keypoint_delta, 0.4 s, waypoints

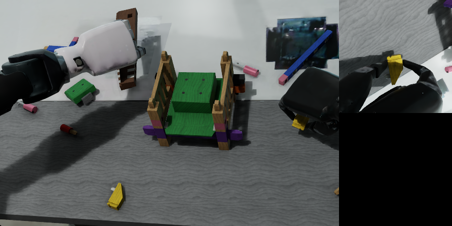R 99 679 488, -4 95 30, -73 -23 64, 21, tips 2 89 173, 5 135 184, -7 91 119, -28 92 121, -46 95 119. L -203 605 648, -1 71 70, 100 -4 5, 34, tips 14 101 164, 16 159 170, 22 103 108, 41 105 108, 58 110 105. Camera 720, -15 77 62, 98 19 0

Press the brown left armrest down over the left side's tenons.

R505500484490481553518488521t500500500 L512476449480500498548496506t500500500
